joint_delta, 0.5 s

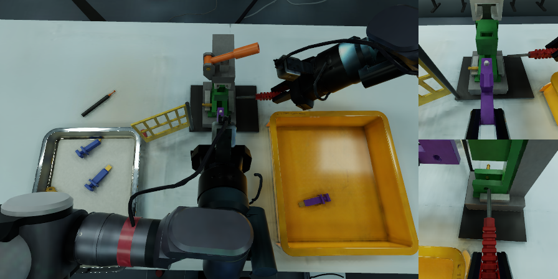R joints -68 -48 62 -49 55 -62 -11, 414 -156 98, -5 67 -74, 100 6 -1, 16. L joints -42 17 -79 -103 -39 93 -1, 285 -13 114, 84 0 -55, 0 -100 0, 14. Camera 139 14 612, 29 0 -96, 1 -100 1

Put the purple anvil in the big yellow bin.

R500500500500500500500484 L521497519487482492524486
